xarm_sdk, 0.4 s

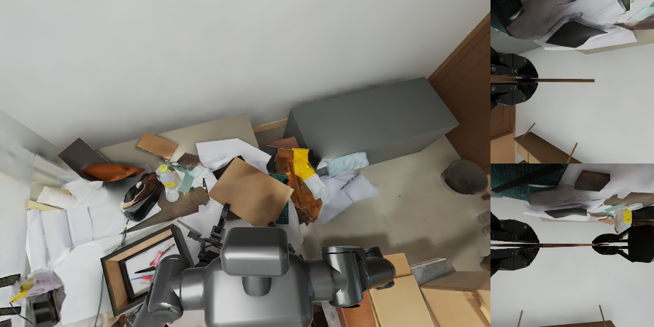R 224 -102 223, 91 42 0, 0 0 100, 6. L 327 97 221, 93 -37 0, 0 0 100, 6. Camera 28 21 1394, 41 -2 -91, -6 -100 -1
right.set_servo_cartesian([224.2, -102.4, 223.3, 89.9, -0.2, 114.7])
right.set_gripper_position(51)
left.set_servo_cartesian([327.0, 97.2, 221.0, 89.9, 0.1, 68.6])
left.set_gripper_position(50)

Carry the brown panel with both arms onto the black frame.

right.set_servo_cartesian([210.8, -76.5, 223.7, 90.0, -0.3, 119.0])
right.set_gripper_position(1)
left.set_servo_cartesian([297.7, 131.3, 220.9, 90.1, 0.3, 72.9])
left.set_gripper_position(0)
